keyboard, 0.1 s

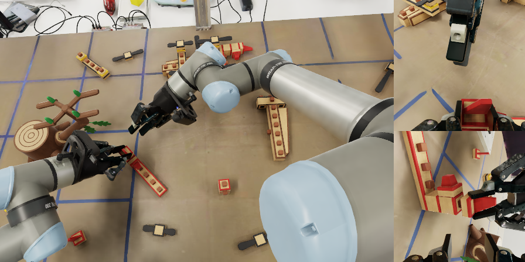R -220 659 306, -74 50 -45, -43 -87 -26, 42. L -258 676 244, 51 71 49, 69 0 -72, 31. Camera 786, -6 91 41, 100 7 0

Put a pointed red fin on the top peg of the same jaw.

R> x1 L> x31
